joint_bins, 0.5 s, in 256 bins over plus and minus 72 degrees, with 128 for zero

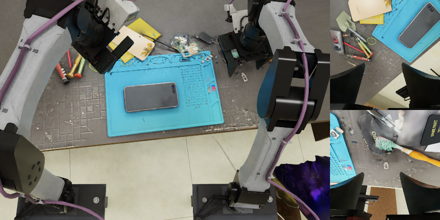R joints -5 124 96 -63 -1 -21, 373 -270 44, -1 2 -100, 29 -96 -2, 86. L joints -15 97 91 -64 9 31, 340 131 181, 28 -24 -93, -73 -68 -4, 86. Camera -1 0 852, 29 -4 -96, 0 -100 5

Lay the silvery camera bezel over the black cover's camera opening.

129 129 128 129 128 128 254 128 128 128 128 128 128 255
